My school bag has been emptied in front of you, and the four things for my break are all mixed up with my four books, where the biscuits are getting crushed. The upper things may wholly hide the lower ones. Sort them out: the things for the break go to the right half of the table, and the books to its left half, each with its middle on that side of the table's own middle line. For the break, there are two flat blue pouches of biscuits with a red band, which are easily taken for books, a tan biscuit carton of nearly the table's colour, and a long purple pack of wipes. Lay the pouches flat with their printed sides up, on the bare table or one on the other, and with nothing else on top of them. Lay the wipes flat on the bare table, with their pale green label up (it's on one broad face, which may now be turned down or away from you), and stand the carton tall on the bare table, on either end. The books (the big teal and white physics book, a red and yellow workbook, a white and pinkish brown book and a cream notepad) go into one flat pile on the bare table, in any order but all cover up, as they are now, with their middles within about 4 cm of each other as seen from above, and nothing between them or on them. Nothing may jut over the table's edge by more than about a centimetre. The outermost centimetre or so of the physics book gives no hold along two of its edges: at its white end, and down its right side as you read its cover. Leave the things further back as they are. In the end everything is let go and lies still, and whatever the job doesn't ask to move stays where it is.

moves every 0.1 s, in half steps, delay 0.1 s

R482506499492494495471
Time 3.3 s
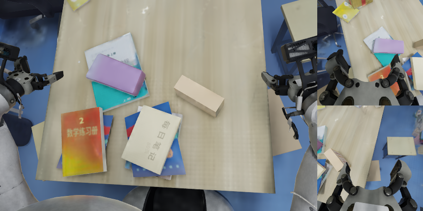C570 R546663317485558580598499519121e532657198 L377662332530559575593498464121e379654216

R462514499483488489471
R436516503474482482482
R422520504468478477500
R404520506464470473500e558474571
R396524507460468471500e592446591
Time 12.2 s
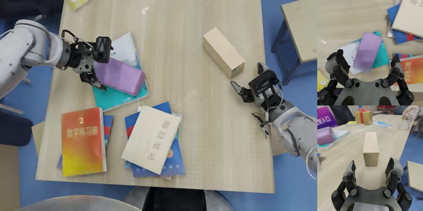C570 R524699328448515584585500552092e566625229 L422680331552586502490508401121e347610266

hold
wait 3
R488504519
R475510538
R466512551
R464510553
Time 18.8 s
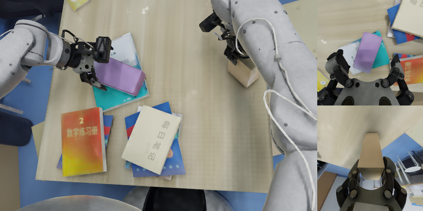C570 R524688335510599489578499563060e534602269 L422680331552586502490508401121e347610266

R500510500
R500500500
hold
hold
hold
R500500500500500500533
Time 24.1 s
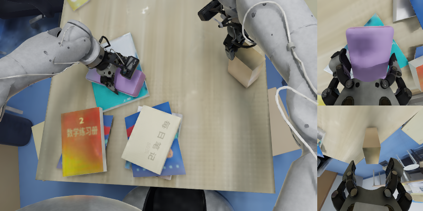C570 R524673335510599489578499563092e538592269 L424708333531594485458500409108e382601284

L495450506
L498466506
L498486506
hold
hold
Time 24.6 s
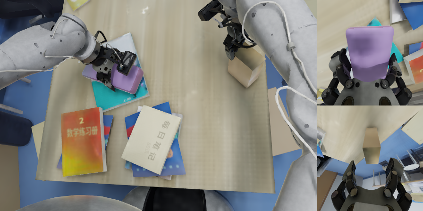C570 R524673335510599489578499563092e538592269 L424701334531594486458500409108e380594286

L506490502498488496490
L512484501494476495490
L520476504491464491490
L527470506491456489490
Re496478502 L527468506491454487490
Re494476502 L527466506489452487490
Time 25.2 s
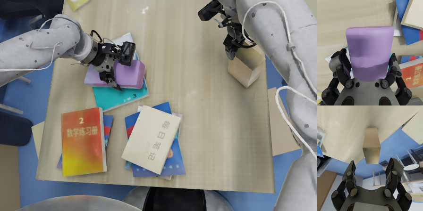C570 R523674335509599489578500562092e538592269 L428697334541591490486495401108e375592285

R510498501 L527466506489452487490e471476494
L526466504489452487490
R488494495499506512505 L526466502483456483490
R477486492498512522505e514476495 L528464502478460480490
R467470491499518532513e525472490 L531464506474466474490
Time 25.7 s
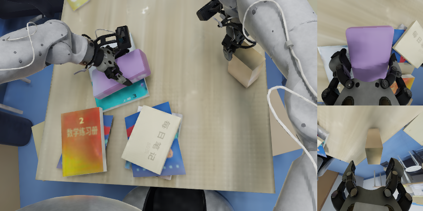C570 R521673334504599488579505561095e539589268 L435690335555584499527481406108e368588283

R463460489499522536510 L530466502469472470490
R451456486498528546516 L527468506469472468490
R443456485496532552512 L527466508469474466490e489540491
R442468483494532555511 L527468508469474466490e489546489
R442482479494532555505 L529468508469474466490
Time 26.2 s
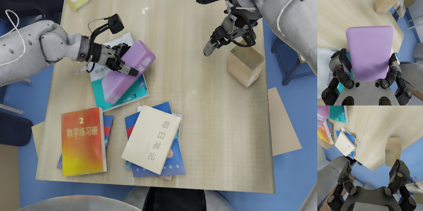C570 R507662331462592489582539542117e549588263 L443681335576564494539447425108e366594282

R440496477494534555500 L530466504469474466490
R440502477492532555500 L528466504469474466490
R442508475490532555500 L528468504467474467490
R442510475492532555500 L529468506467474467490e486544481
R440510473492532555500 L528466504469476466490e484546477
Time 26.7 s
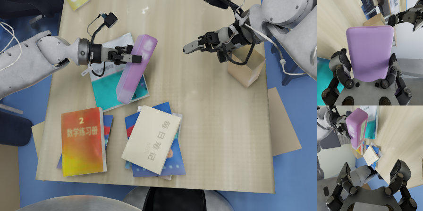C570 R490659327421561504561577520120e561598253 L451672336593537500533417455108e364603279

R440510473490532555500 L528462504469474464490
R440512473490530555500 L528464504467474467490
R440514473490530555500 L528466504467476467490
R448516474490526547500 L526470502473478470490
R454516476489522539500 L522474502476480474490
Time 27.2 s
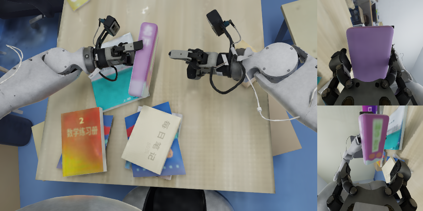C570 R475658323405518526520598506120e566611243 L458664337598511515513402487108e361611274

R465512485490516529500e490546481 L516478501482486479490
R471512486492510523500e489540487 L512482501489490485490e495520486
R485510493493508513500 L506490502493494493490e495514488
R492512495494504504500 L500494502
R498508500 L498494502
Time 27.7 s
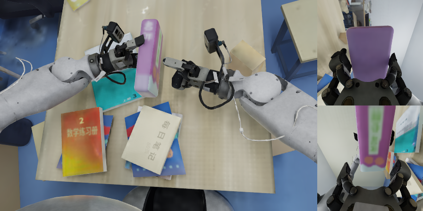C570 R469658320406500535501600502120e564620239 L461660337597501524501400500108e360616271

R500508500 L500494502
R498508500 L500496502
R498508500 L500496504
R498504500 L500496502
hold
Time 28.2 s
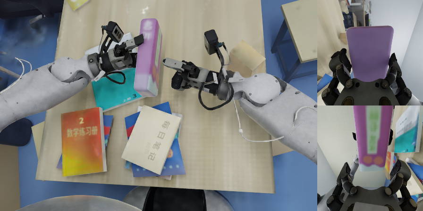C570 R468659320407500536500600501120e564620239 L461660338597501524501400500108e359616271

hold
hold
hold
R474504502
R450506502
R432506500
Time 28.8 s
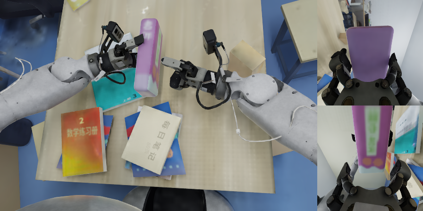C570 R466659321407500537500600501120e563620241 L461660338597500524500400500108e359616271

R428504502
R434502501
R442502501
R468502501498498500460
R486500497498498500460e492512497
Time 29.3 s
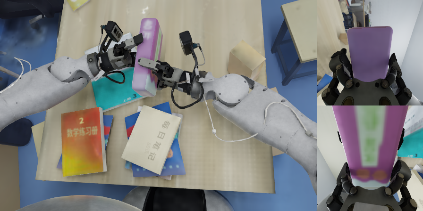C570 R451660322407500537500600501118e556623246 L461660338597501525501400500108e359615271

R496500496500498500460e498510494 L506500496
R496502496500500500460 L505500494
R496504496500500500460 L505500494
R496504496500500500460 L507500493
R498502496500498500460 L507500493
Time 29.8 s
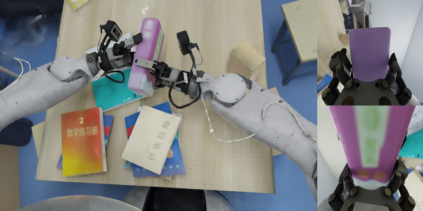C570 R451660322407500536500600501110e555625245 L460660339597501525501400500108e359615271

R498502496 L505500494
R496502496 L505500494
R496502498 L505500494
R496502498 L505500494
R496502496 L505500494
R498502496 L505500494
R498502498 L505500494
R498502498 L505500494
R498502498 L505500494500502500514
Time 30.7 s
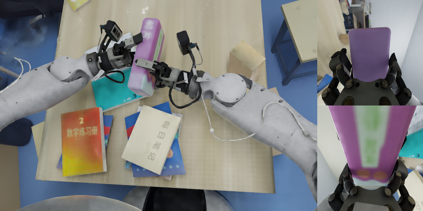C570 R451660322407500536500600501110e555625245 L460660339597501525501400500108e359615271

R496502498 L505500494500502500514
R496502498 L505500494500502500511
hold
hold
hold
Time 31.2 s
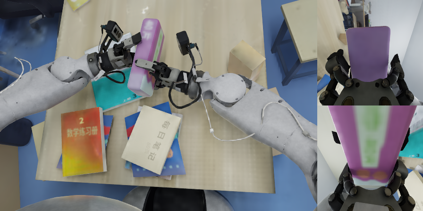C570 R450660322407500536500600501110e555625246 L461660338597500525500400500120e359615271

hold
L478500498
L453500494
R510506503499500490490 L423506488500500504500
R520512504501498482490 L403514486501500508500
R531512508504494474490 L414536455508510527460
R537518509505490465490 L436556425514518545460e435464463
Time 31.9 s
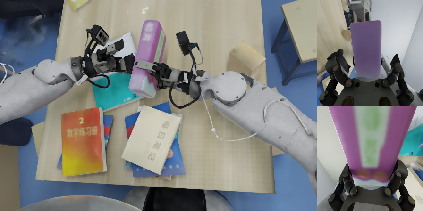C570 R452663321406509534510600500110e557622246 L447661333598505520506400497114e350612267

R541520513505490461490 L449556416516522549460e441462463
R541520515505490459490 L451552420518520549460
R537522515505488459490 L453554418518520551460
R533524515505488459490 L453552414516522549460
R530530518505490459490e492480519 L455552417516522547460
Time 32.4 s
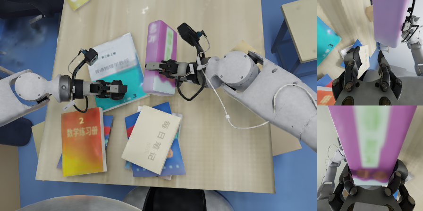C570 R460670323411538526541591504110e559614249 L437675312590543505543412479047e338602260

R526530518505488459490e486484521 L457550419516520547467
R522530518505488461490 L464542431513518541483e478488472
R522530518505490459490 L469534442513516533500e484496477
R521534516505488459490 L476526458508510523500
R521532516505488459490 L481520467505506518500
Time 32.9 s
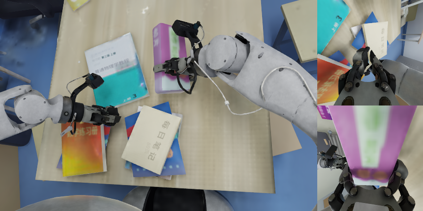C570 R468682327432571519574566513110e555608256 L427688291566575498567440457000e332597254

R521534516505488459490 L487512487503502510500
R521534516505488459490 L492504499
R521534516503488458490 L492504505
R521534516503488458490 L492504505
R520534518505488459490e446498527 L492504505
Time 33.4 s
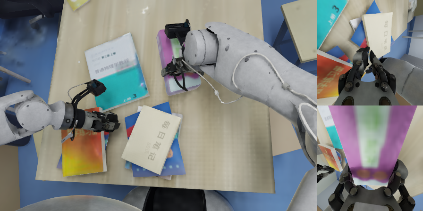C570 R475693330462591515591534523109e544604264 L426689288561579497569444454000e331597253

R521536516505488459490e444504525 L493504507
R519552512503490464490 L494502504
R517568509501490466490 L496502502
R510572505500494478490
R500568500499498492490
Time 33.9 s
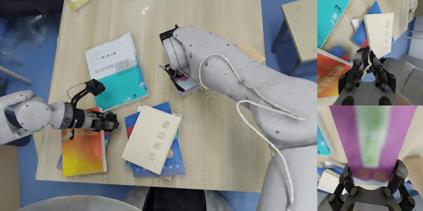C570 R481706333492598516595502532109e530606269 L425690288561579497570445455000e331596253

R500550498
R504534498
R502522502
R502520502
R502512500500500500514
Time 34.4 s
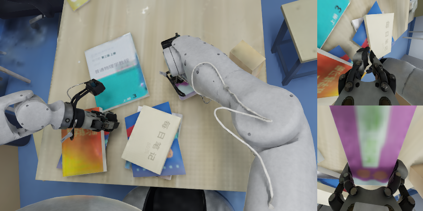C570 R480716333494599516594501533109e524612269 L425690288561579498570445455000e331596253

R502506498500500500513
R502504498500500500510
R504502498
R504502500
R506502500
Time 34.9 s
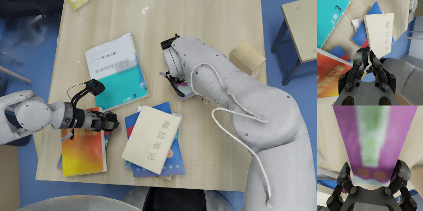C570 R480717334493598516594501533120e523612269 L425690288561579498570445455000e331596253

R504502500
hold
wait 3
R502478500
R500454500
R500422500502502500460
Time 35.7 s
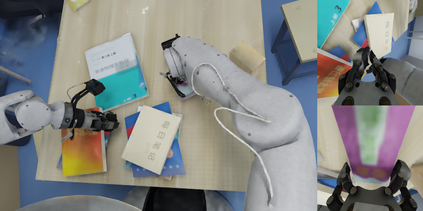C570 R481715333494599515594501533120e526611268 L425690288561579498570445455000e331597253

R498402496502502502460
R490420451509512515460
R486444407518522525460
R487470369516524529460e637542414
R485480363517524531460e618568396
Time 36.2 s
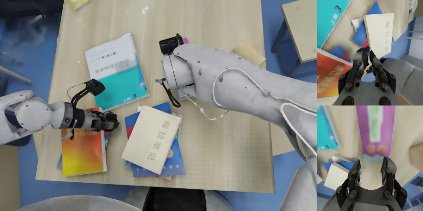C570 R478698321487595526597508522054e545604262 L425690288561579498570445455000e331597253

R482486357515526533460
R484488357515528533469
R485488361515526531486
R486490359514526529500
R488494375510522525500
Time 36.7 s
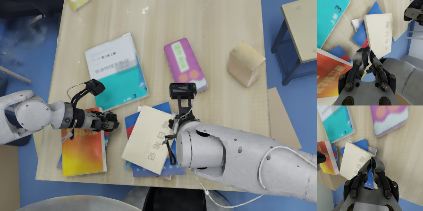C570 R474692290471582549595532503000e566621235 L425690288561579498570445455000e331597253

R489498389506518522500
R491498420505514516500
R493500438503510512500
R497500468500504506500
R499502486
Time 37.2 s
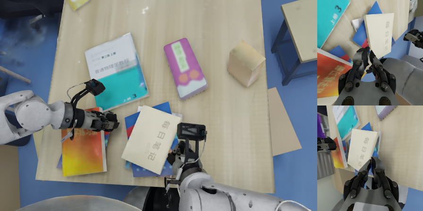C570 R472690270466573559588546493000e569628216 L425690288561579498570445455000e331597253

hold
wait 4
R490514505492500505500 L512518497496500504500
R481530510485500507500 L523538492491498509500
R481544516486502505500 L529552488491500509500
R479550516490502505500 L525558488493502507500
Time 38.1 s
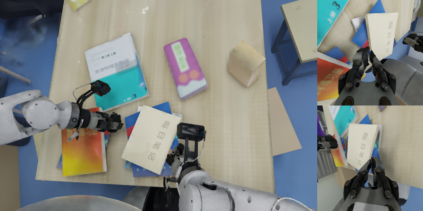C570 R470695270464576554587549490000e568629217 L428695288558582496573446458000e334599256

R485550507494500502500 L517552491494500504500
R490544503 L511544493
R484526503 L517524491
R474510506 L525508488
R471498508 L529496488e506516500
